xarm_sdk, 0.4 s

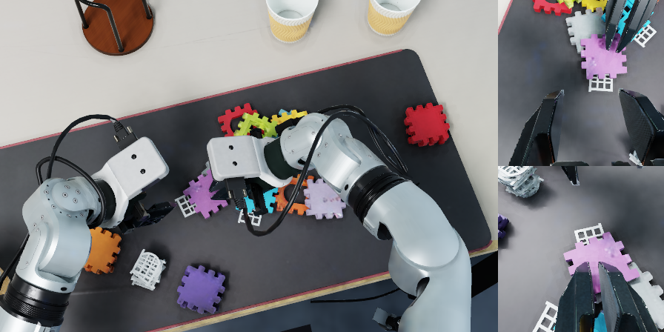R 332 -11 34, -3 75 -66, 100 3 -1, 7. L 337 59 67, 24 -60 -76, -93 -36 0, 45. Camera 58 1 929, 32 -6 -95, -19 -98 0
right.set_servo_cartesian([331.6, -11.1, 33.6, -179.1, -48.4, 91.3])
right.set_gripper_position(73)
left.set_servo_cartesian([336.6, 59.3, 66.5, -179.6, -40.5, -69.1])
left.set_gripper_position(466)

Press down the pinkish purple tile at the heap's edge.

right.set_servo_cartesian([336.3, -9.9, 26.8, -179.0, -50.4, 90.6])
right.set_gripper_position(67)
left.set_servo_cartesian([329.9, 51.7, 46.3, -180.8, -36.1, -70.1])
left.set_gripper_position(456)
